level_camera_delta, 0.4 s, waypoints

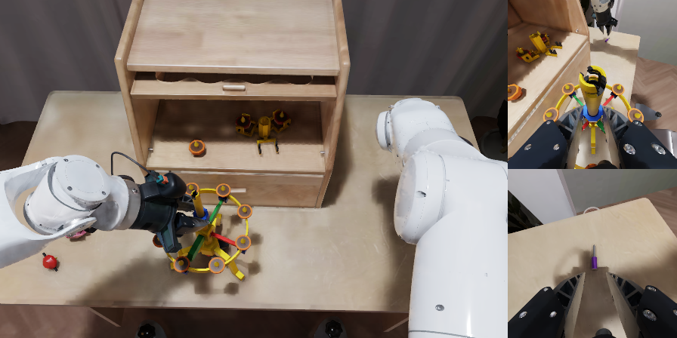R 401 799 403, 49 87 -8, -27 6 -96, 35. L -100 659 299, 61 76 23, 36 -1 -93, 27. Camera 861, 0 85 52, 100 0 0

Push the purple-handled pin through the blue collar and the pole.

R528547495498500501491 L500500500500500500473
